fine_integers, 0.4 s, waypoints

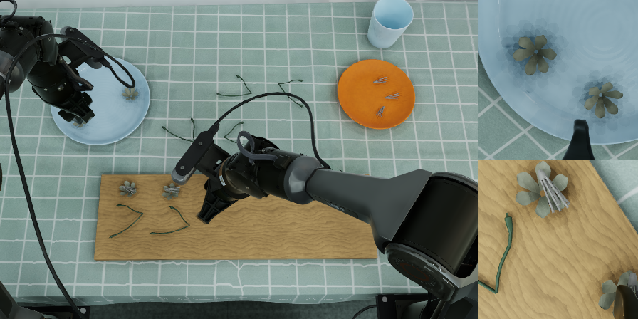R 237 25 40, 20 27 -94, 81 -59 0, 5. L 378 272 69, 0 0 -100, -69 -72 0, 43. Camera -2 10 847, 34 -3 -94, -3 -100 2
23734,2471,4008,-26315,-13404,-4590,490,37792,27179,6899,29134,-11714,33,4261

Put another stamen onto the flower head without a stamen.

23750,2451,3951,-26311,-13385,-4615,1804,37766,27185,6898,29197,-11623,120,4258
